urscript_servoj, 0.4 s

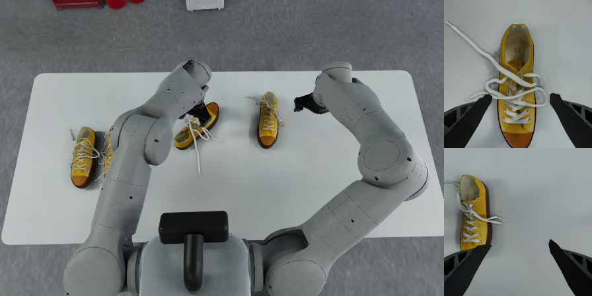R joints -140 47 108 -79 147 49 -14, 499 -377 179, 17 -2 -99, -9 -100 0, 82. L joints -16 -106 80 -50 44 -54 31, 508 35 100, -5 5 -100, 68 74 0, 82. Camera 14 -42 1157, 34 -2 -94, -2 -100 2
servoj([-2.4395, 0.8213, 1.8856, -1.3809, 2.5638, 0.8605, -0.2513]) # right
rq_move(1) # right
servoj([-0.2875, -1.8454, 1.3952, -0.8701, 0.7763, -0.9422, 0.5415]) # left
rq_move(1) # left

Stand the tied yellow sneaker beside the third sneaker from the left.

rq_move(0) # right
servoj([-0.2287, -1.8461, 1.3994, -0.8311, 0.7717, -0.9322, 0.5216]) # left
rq_move(0) # left
